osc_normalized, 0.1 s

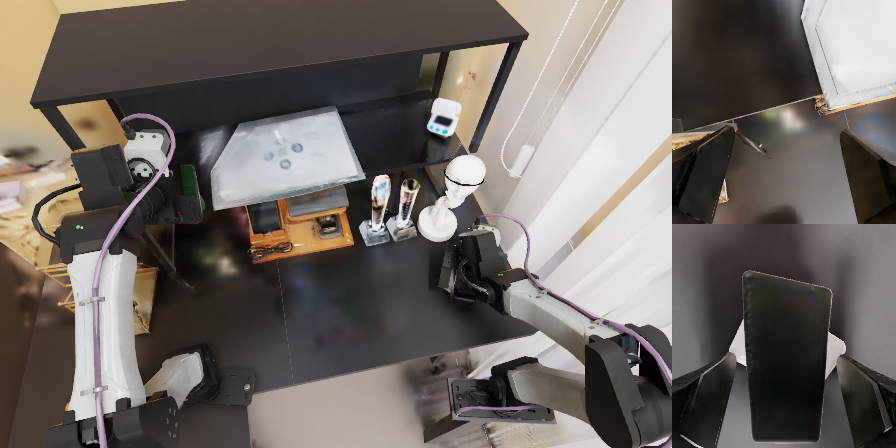R 261 -264 44, 63 -12 -77, -17 -99 1, 83. L 269 349 306, 83 -2 -56, -1 -100 2, 87. Camera -163 26 874, 57 3 -82, 4 -100 0

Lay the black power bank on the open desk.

[0.000, 0.000, 0.000, 0.000, 0.000, 0.000, -0.88, 0.000, 0.000, 0.000, 0.000, 0.000, 0.000, -1.00]
